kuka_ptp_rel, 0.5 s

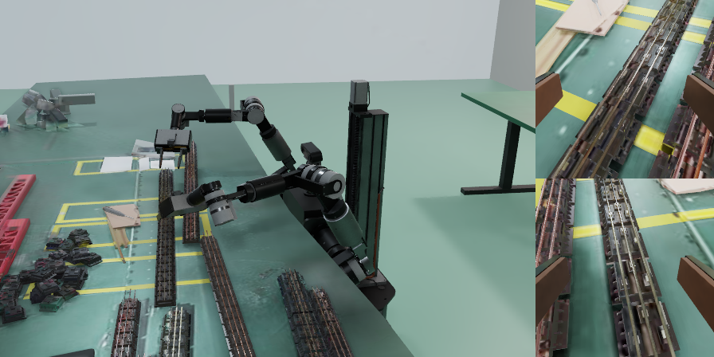R joints 58 96 80 58 65 83 -85, 625 -121 86, 21 80 -57, 97 -24 2, 66. L joints 121 -78 -66 -57 -58 -90 -85, 653 380 87, 37 -74 -57, -91 -40 -7, 73. Torso joints 0. Base. Camera 725 2120 835, -20 -92 -34, -98 22 0

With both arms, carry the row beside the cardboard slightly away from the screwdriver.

END
